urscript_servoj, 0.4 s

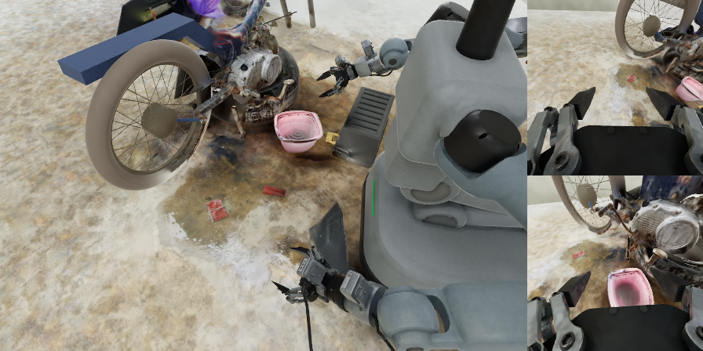R joints -133 59 71 133 41 -16 -15, 302 -364 374, 82 16 -54, 20 -98 1, 101. L joints 139 -50 -90 -123 -61 21 33, 316 398 431, 77 -36 -53, -31 -93 18, 87. Camera 304 670 1151, 12 -58 -80, -98 -21 0
servoj([-2.3283, 1.0279, 1.2320, 2.3193, 0.7179, -0.2759, -0.2692]) # right
rq_move(0) # right
servoj([2.4282, -0.8717, -1.5677, -2.1544, -1.0651, 0.3585, 0.5722]) # left
rq_move(36) # left

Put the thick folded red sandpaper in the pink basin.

servoj([-2.2444, 1.0493, 0.9946, 2.3079, 0.6010, -0.2463, -0.1187]) # right
servoj([2.3814, -0.8489, -1.4304, -2.1419, -1.0789, 0.3209, 0.5158]) # left
rq_move(38) # left
